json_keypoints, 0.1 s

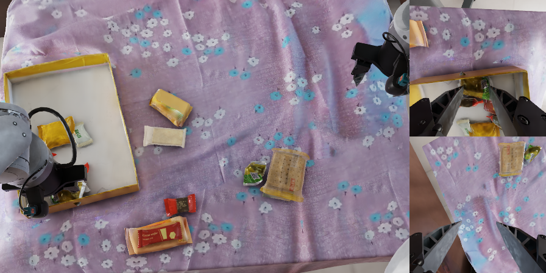R 294 -444 157, 0 0 -100, 71 71 0, 65. L 409 155 47, -2 -4 -100, 32 95 -5, 44. Camera 100 2 825, 34 -17 -93, -44 -90 0
{"right": {"points": [294.2, -444.3, 277.4, 263.6, -474.5, 157.5, 324.1, -414.1, 157.3]}, "left": {"points": [411.3, 160.1, 166.9, 419.1, 184.9, 45.6, 399.0, 124.7, 48.6]}}

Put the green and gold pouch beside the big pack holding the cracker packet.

{"right": {"points": [294.5, -444.3, 277.6, 263.9, -474.5, 157.7, 324.3, -414.2, 157.5]}, "left": {"points": [411.3, 160.1, 166.9, 418.3, 182.4, 45.7, 399.8, 127.2, 48.5]}}
